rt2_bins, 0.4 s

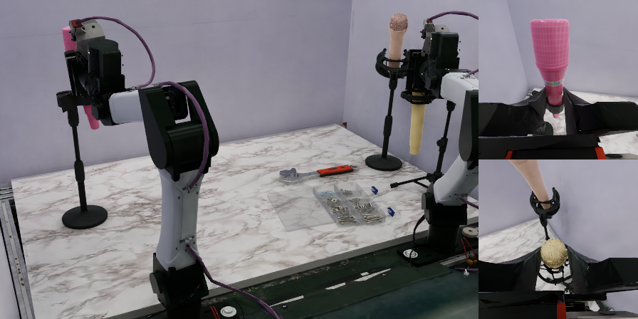R 295 -468 301, 86 -50 -9, -50 -87 2, 51. L 473 358 366, 98 7 19, 5 -99 10, 34. Camera -772 567 671, 83 -40 -39, -43 -90 0

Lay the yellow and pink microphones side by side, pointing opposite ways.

0 128 128 148 128 128 128 231 128 129 143 127 128 128 255
